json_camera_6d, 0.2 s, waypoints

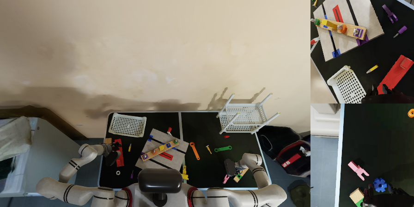R 530 462 1218, 0 50 87, -10 -86 50, 43. L -247 298 1187, 30 17 94, -63 77 7, 18. Camera 1329, 0 -50 -87
{"right": {"position": [0.530, 0.462, 1.218], "rotation": [-0.995, 0.085, -0.045, -0.097, -0.862, 0.497], "gripper": 0.043}, "left": {"position": [-0.247, 0.298, 1.187], "rotation": [0.714, 0.613, -0.339, -0.632, 0.772, 0.065], "gripper": 0.018}}

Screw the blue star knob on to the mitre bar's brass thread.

{"right": {"position": [0.529, 0.466, 1.227], "rotation": [-0.995, 0.089, -0.047, -0.101, -0.864, 0.493], "gripper": 0.044}, "left": {"position": [-0.248, 0.299, 1.187], "rotation": [0.715, 0.612, -0.339, -0.631, 0.773, 0.066], "gripper": 0.018}}
